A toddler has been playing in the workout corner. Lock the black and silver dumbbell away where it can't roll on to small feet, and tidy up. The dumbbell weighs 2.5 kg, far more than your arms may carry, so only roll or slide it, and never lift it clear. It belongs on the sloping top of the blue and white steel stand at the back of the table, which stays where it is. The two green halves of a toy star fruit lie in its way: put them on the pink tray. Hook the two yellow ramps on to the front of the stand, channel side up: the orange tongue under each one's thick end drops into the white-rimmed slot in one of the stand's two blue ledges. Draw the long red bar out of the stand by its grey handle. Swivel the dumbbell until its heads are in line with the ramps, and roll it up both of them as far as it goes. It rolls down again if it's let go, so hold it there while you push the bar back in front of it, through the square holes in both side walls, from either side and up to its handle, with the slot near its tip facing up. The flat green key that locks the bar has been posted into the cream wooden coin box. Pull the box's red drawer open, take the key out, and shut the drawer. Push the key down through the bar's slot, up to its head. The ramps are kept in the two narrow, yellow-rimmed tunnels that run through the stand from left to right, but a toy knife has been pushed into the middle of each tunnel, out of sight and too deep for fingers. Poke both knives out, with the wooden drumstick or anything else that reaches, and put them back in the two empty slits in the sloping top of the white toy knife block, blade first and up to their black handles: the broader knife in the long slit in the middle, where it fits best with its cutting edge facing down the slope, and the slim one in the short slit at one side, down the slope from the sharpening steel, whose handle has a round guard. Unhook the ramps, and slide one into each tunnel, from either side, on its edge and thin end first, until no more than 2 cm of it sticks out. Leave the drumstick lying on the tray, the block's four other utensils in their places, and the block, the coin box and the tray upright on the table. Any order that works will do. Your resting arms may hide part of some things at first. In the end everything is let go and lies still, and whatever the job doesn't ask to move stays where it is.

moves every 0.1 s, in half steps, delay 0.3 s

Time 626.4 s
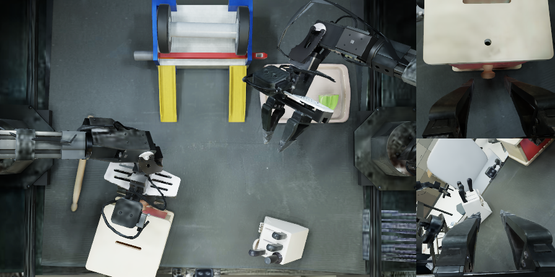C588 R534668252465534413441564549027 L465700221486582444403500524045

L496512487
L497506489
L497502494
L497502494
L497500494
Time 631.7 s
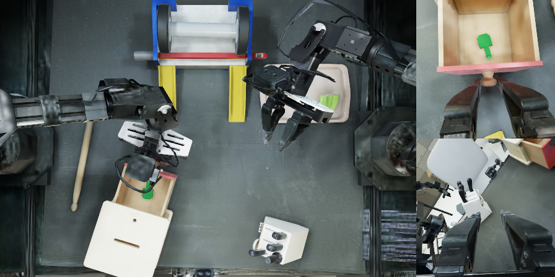C588 R534668252465534413441564549027 L471703242484582445404500528023

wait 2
L501500499500498500514
L503500500501498499514
L500500500501500499510
L496500496
L496498496
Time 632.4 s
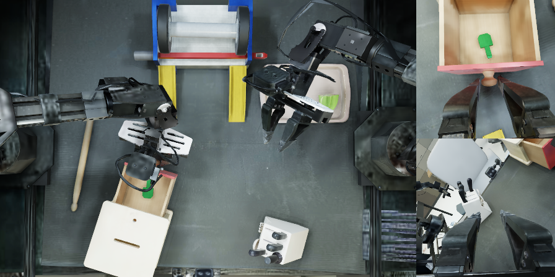C588 R534668252465534413441564549027 L472703243485582444403500526034

L496500496
L496500496
hold
L497500497
hold
L497498497
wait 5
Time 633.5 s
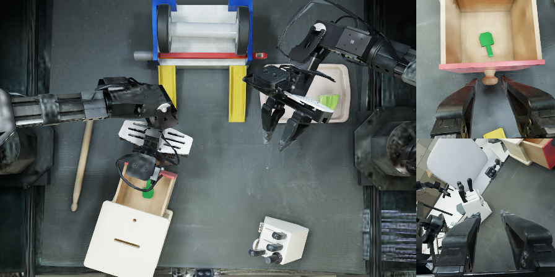C588 R534668252465534413441564549027 L471703243485582445404500526035

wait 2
L503472511
L506446523
L510422521511496494500
L510414518523490492500
L506424503531486489500
L503436486534488489500
L499458473535488490500
L493476467535488493500
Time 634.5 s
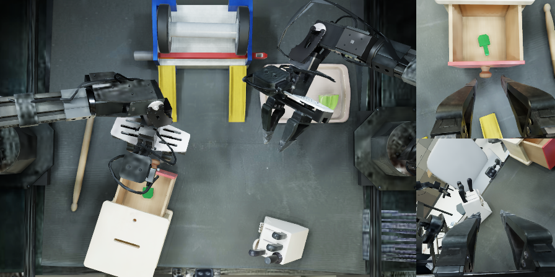C588 R534668252465534413441564549027 L471689245489588453402499521035

L486494455537490494500
L483504449534492494500
L489506460524496496500
L492512469516500499500
L494514477510500499500
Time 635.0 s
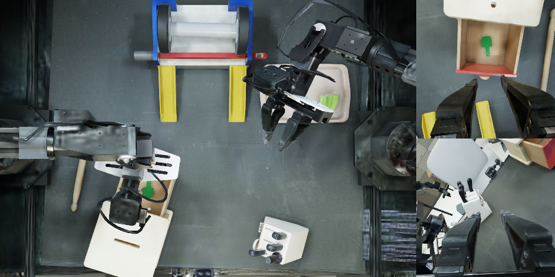C588 R534668252465534413441564549027 L469683236497598478401500512035

L494516475510502499500
L494512475508504500500
L499510479507502499500
L497512486
L499512487506502500500
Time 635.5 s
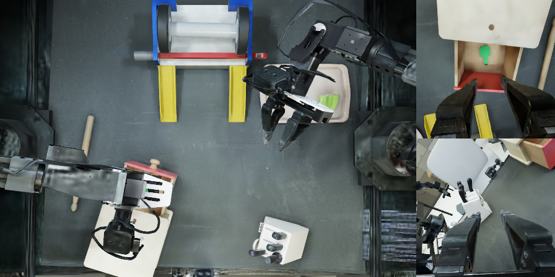C588 R534668252465534413441564549027 L466685229498599487401500514035

L500510489
L499510487506502500500
L501510490
L503512494
L503510500
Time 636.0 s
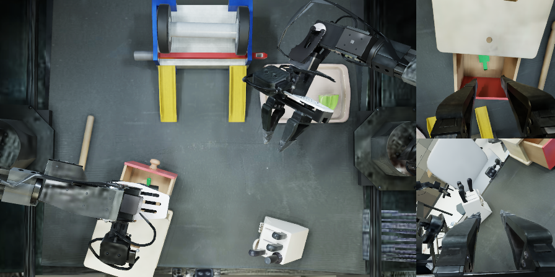C588 R534668252465534413441564549027 L465686226499599490401500515035

L503510500
L504510501
L504510501
L504508501
L503504500
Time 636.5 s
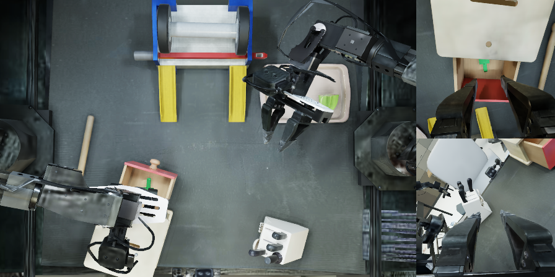C588 R534668252465534413441564549027 L465686225499600491401500515035

hold
hold
hold
hold
L504528501496500501500
